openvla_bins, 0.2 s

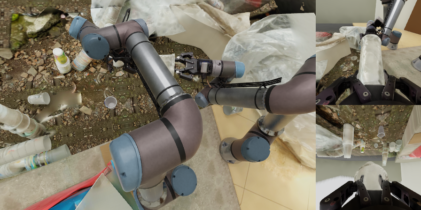R 68 -185 794, -100 -8 -1, -7 96 -28, 48. L -69 -193 804, 68 25 69, -4 95 -30, 74. Camera 1125, 16 -28 -95

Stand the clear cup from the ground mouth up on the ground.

127 128 128 128 128 128 254 128 128 128 128 128 128 100
